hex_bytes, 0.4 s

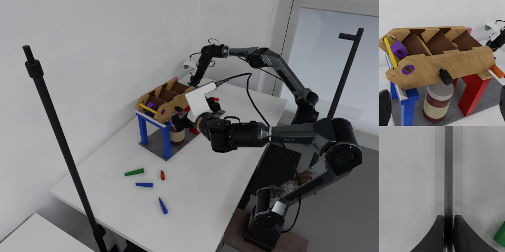R 18 735 1245, -36 93 7, 24 2 97, 6. L -3 480 676, -36 29 89, 88 -21 43, 88. Camera 775, 0 63 78, 100 0 0

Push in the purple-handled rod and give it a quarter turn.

8048037FF800800800FFF800800800800800800000
